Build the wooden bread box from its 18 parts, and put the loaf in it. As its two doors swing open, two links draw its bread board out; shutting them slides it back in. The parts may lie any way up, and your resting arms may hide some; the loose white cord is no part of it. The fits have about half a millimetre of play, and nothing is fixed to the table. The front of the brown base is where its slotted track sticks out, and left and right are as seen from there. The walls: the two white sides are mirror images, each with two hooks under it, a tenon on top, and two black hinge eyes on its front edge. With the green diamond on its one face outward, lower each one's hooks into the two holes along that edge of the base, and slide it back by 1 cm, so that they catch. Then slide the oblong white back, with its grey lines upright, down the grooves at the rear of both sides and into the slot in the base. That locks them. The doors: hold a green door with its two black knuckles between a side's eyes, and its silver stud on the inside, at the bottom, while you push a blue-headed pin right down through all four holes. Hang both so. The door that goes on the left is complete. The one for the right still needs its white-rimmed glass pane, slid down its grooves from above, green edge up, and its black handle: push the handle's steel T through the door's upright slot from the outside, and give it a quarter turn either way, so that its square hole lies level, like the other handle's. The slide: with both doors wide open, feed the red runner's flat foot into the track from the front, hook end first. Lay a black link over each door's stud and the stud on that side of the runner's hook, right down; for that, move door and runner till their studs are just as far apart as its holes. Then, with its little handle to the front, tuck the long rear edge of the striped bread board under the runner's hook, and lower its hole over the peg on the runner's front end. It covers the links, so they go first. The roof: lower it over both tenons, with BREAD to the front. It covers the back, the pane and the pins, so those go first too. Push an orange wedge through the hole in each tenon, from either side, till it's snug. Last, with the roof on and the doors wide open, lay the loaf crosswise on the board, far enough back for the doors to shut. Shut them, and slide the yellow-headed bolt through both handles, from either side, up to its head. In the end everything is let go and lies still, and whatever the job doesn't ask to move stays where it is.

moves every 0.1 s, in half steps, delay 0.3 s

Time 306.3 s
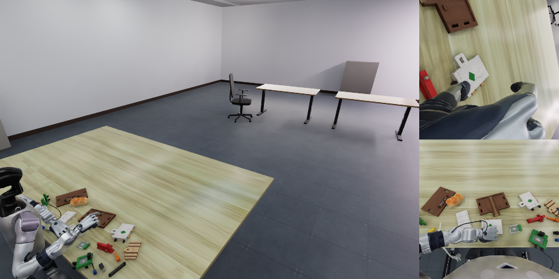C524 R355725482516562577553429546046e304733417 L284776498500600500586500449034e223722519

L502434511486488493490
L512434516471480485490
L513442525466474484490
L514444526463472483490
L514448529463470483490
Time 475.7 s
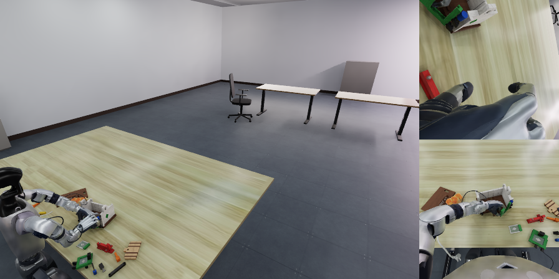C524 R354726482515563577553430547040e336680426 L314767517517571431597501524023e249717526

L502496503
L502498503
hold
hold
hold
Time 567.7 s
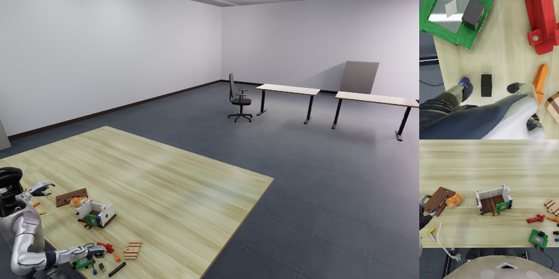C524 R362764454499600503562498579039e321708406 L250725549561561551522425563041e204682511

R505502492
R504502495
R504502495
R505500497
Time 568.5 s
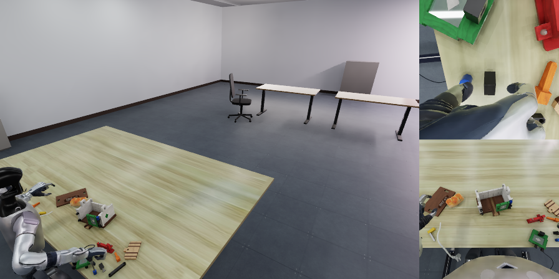C524 R362766453499600501562500579039e321709407 L250725549561561551522425563041e204682511

R503524501
R500530500
R495530496
R496526498
R496522498
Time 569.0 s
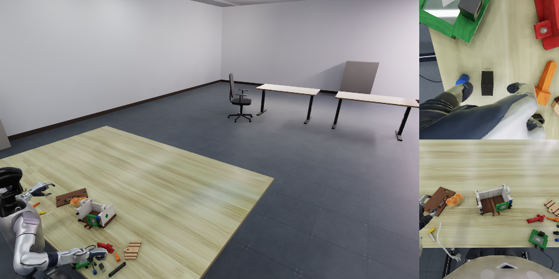C524 R363768453500600501562499579039e321710408 L250725549561561551522425563041e204682511

R496516498
R496516498
R497518499
R496518500
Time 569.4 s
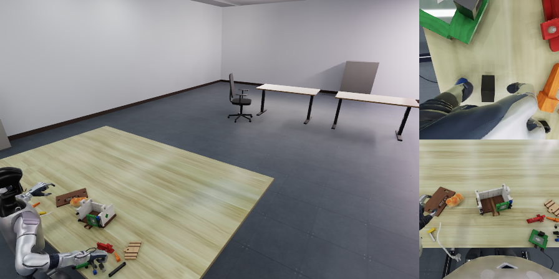C524 R363772453500600500562500579039e322713409 L250725549561561551522425563041e204682511

R496514500
R496508500
R494506499
R493506497
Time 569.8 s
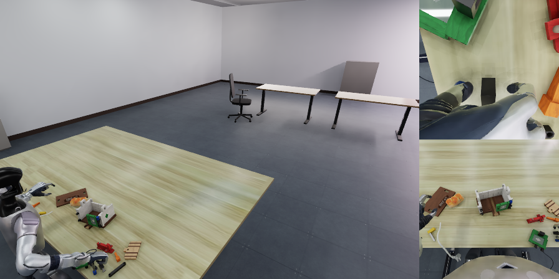C524 R363774453500600501562499579039e322714409 L250725549561561551522425563041e204682511

R493506497
R494506499
R494506499
R496504498
R495504496
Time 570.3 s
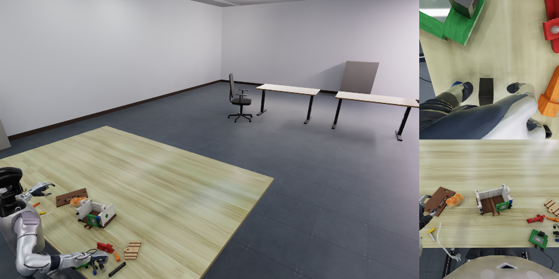C524 R364774454501600501561499579039e322714410 L250725549561561551522425563041e204682511

R495504496
R496504498
R495504496
R495504496
R495504496
R495504496
R495504496499502503463
R495504496499502503463
R495504496498502501488
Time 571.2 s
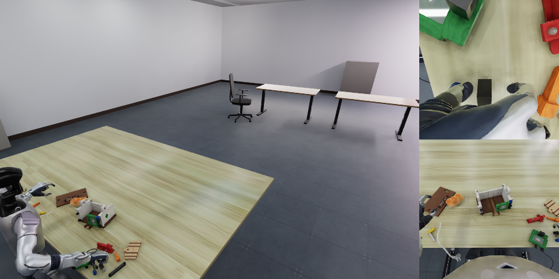C524 R364774454501600501561498579039e322714410 L250725549561561551522425563041e204682511

R495504496497502502488
R495504496498500504488
R495504496
R496504498
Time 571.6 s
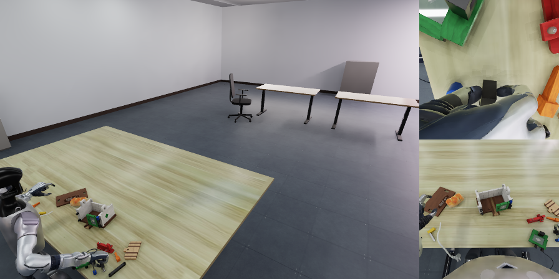C524 R364774454501600501562498579015e322714410 L250725549561561551522425563041e204682511

R496502498
R496502498
R496502498
R496504498
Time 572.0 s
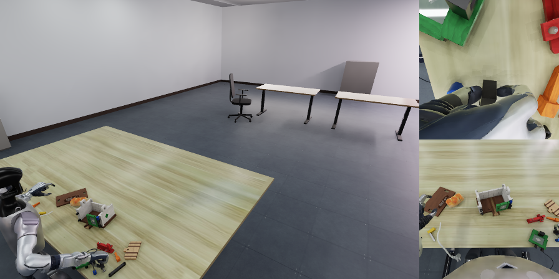C524 R364774454501600501562499579015e322714410 L250725549561561551522425563041e204682511

R496502498
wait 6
R496476500497500499490
R495452503496498498490
R487448520489486490490
R491452546487476480490
R484466553480470477490
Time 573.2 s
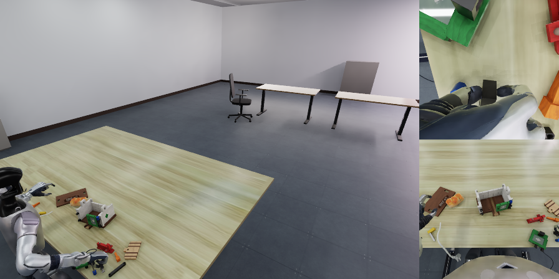C524 R362773452498600497561503579015e322713409 L250725549561561551522425563041e204682511

R478476547478468476490
R475478547475468476490
R475478547475466476490
R474478548475466476490
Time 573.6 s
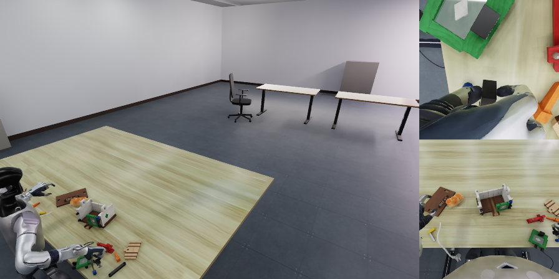C524 R358768456505599486551510585015e323710409 L250725549561561551522425563041e204682511

R472480546476466477490
R471482544476466477490
R470482543474466478490
R468484542474466478490
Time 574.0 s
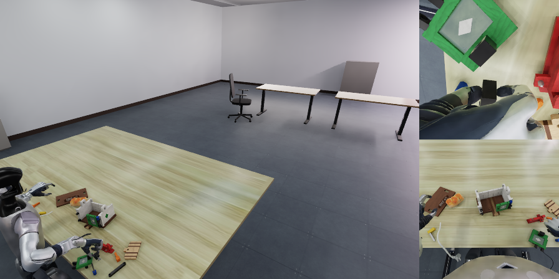C524 R353766463520594471536520591015e327711412 L250725549561561551522425563041e204682511

R468486542475466480490
R466488540474466481490
R466488540473466480490
R465488541473466480490
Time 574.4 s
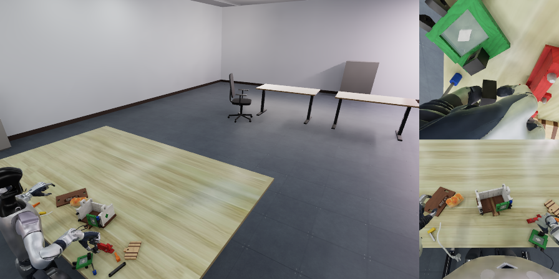C524 R347764471538584461520534592015e331716419 L250725549561561551522425563041e204682511

R466488540473466480490
R468490539474466481490
R468492539474466481490
R470494538473466480490
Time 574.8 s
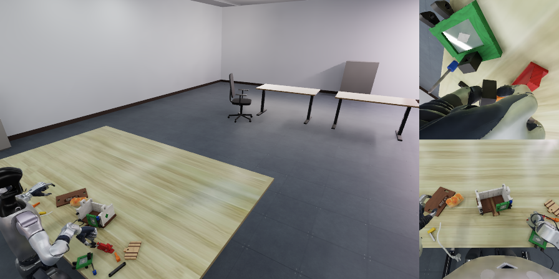C524 R342763477552573456508547588015e333721427 L250725549561561551522425563041e204682511

R470494538473466480490
R472494537473466480490
R470496538474468481490
R468498539473468484490
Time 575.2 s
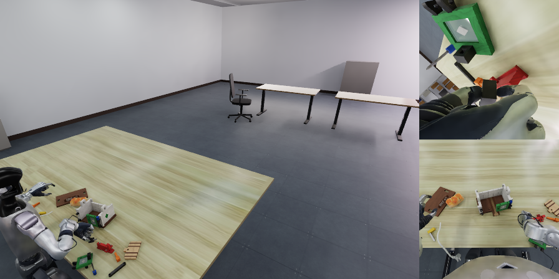C524 R336762483568560457497561579015e334726438 L250725549561561551522425563041e204682511

R468498539473468484490
R470498538472468482490
R470500538472468482490
R470500538472468482490
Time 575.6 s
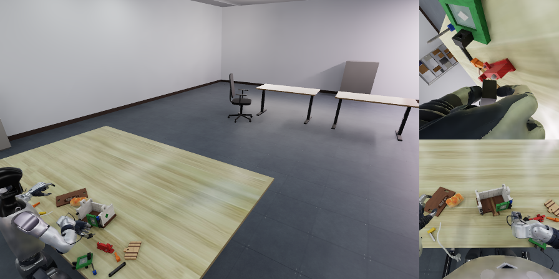C524 R331762490581544462490574567015e332729450 L250725549561561551522425563041e204682511

R470502538472468482490
R467508533471470485490
R466510532470470486490
R469504537470470483490
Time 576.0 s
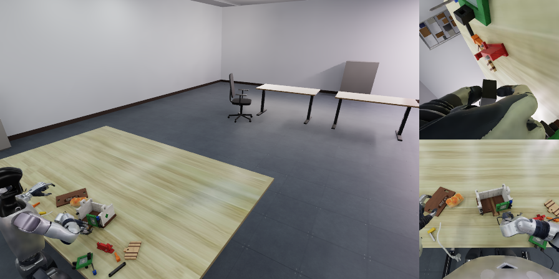C524 R326761497592528474488585551015e330727463 L250725549561561551522425563041e204682511

R473502539472470482490e460470568
R473502539472470482490
R473506536472472482490
R482504524482482490490
